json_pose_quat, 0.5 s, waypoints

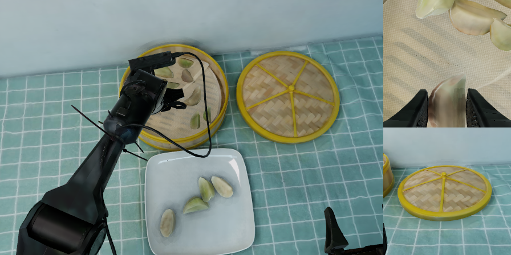R 181 -295 168, 97 -2 -22, -2 -100 -1, 99. L 496 51 58, 32 2 -95, 10 -99 1, 27. Camera 149 8 773, 36 -5 -93, -14 -99 0
{"right": {"position": [0.181, -0.295, 0.168], "rotation": [0.002, 0.782, -0.012, 0.623], "gripper": 0.099}, "left": {"position": [0.496, 0.051, 0.058], "rotation": [0.003, -0.985, -0.051, -0.164], "gripper": 0.027}}

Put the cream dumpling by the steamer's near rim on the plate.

{"left": {"position": [0.438, 0.044, 0.115], "rotation": [-0.008, -0.987, 0.009, -0.160], "gripper": 0.023}}
